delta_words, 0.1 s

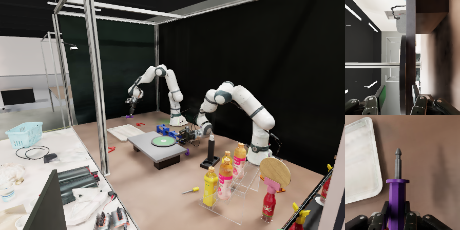R -504 661 2214, -22 90 -37, -42 26 87, 28. L 29 639 1497, -89 -3 -46, -4 100 0, 47. Camera 755, 0 28 96, 100 0 0

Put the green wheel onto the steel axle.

R right 0 close 28 L left 13 down 5 near 6 tipright 2 open 1
